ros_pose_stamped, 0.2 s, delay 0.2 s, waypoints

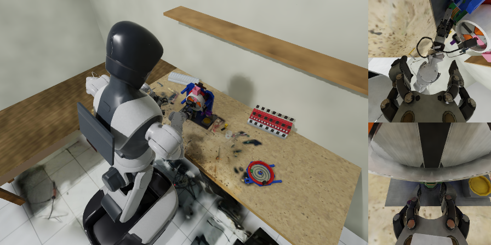R 535 36 44, 86 7 -51, 9 -100 1, 47. L 373 149 144, 33 -75 -57, 76 -16 63, 95. Camera -269 -590 1164, 47 43 -77, 67 -74 0
right_pose: {position: {x: 0.5351, y: 0.0363, z: 0.0440}, orientation: {x: -0.867, y: -0.042, z: -0.496, w: 0.017}}
right_gripper: {position: 0.0472}
left_pose: {position: {x: 0.3726, y: 0.1487, z: 0.1442}, orientation: {x: 0.758, y: 0.461, z: -0.063, w: 0.457}}
left_gripper: {position: 0.0948}

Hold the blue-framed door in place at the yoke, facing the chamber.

right_pose: {position: {x: 0.4773, y: 0.0107, z: 0.0540}, orientation: {x: -0.866, y: -0.038, z: -0.498, w: 0.020}}
left_pose: {position: {x: 0.3813, y: 0.1837, z: 0.1342}, orientation: {x: 0.714, y: 0.539, z: -0.059, w: 0.443}}
left_gripper: {position: 0.0839}
